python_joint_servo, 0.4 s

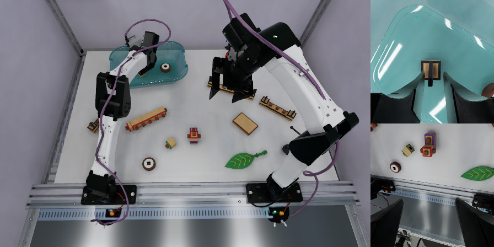R joints 33 96 117 -90 -6 38, 240 -98 297, 22 29 -93, -1 -95 -30, 73. L joints -15 145 125 -38 -35 -43, 587 228 47, 57 44 -70, 62 -79 1, 27. Camera -165 17 872, 48 0 -88, -1 -100 -1
right.servo_j([0.579, 1.679, 2.040, -1.573, -0.113, 0.656])
right.gripper.move(0.073)
left.servo_j([-0.270, 2.524, 2.187, -0.671, -0.610, -0.753])
left.gripper.move(0.027)

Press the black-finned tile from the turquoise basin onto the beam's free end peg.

right.gripper.move(0.074)
left.servo_j([-0.268, 2.518, 2.167, -0.664, -0.598, -0.733])
left.gripper.move(0.026)
